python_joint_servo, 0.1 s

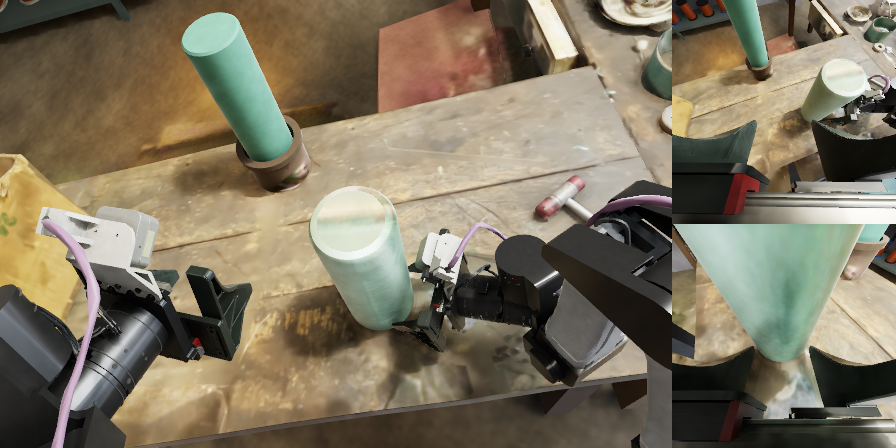R joints 26 111 17 79 -39 -10, 269 14 37, 39 90 -20, 92 -40 1, 87. L joints 18 38 53 -44 35 17, 224 210 277, 86 -33 -39, -35 -94 0, 87. Camera 2 -5 701, 52 14 -84, -9 -97 -22
right.servo_j([0.453, 1.937, 0.292, 1.378, -0.687, -0.178])
right.gripper.move(0.087)
left.servo_j([0.320, 0.656, 0.925, -0.767, 0.618, 0.300])
left.gripper.move(0.087)

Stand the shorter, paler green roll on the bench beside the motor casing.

right.servo_j([0.435, 1.956, 0.286, 1.381, -0.688, -0.180])
